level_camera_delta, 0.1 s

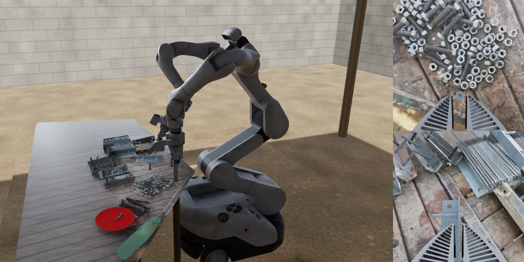R -257 803 1868, -54 84 1, 2 0 100, 12. L -99 823 1587, 0 100 0, -5 0 100, 22. Base. Camera 854, 0 34 94, 100 0 0

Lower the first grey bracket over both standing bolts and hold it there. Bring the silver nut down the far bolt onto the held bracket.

R501503498500500500501 L502503500500500500502 B500500500
